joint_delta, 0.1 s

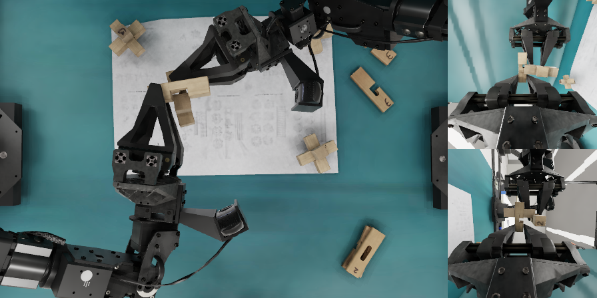R joints -31 22 17 -70 -68 -43, 96 60 231, -50 87 0, 1 1 100, 18. L joints -22 16 16 82 103 -35, 63 82 269, 99 -10 1, 1 -2 -100, 18. Camera -4 6 698, 2 0 -100, 1 -100 0

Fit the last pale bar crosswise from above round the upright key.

R500500500500500500482 L501500490481492548482
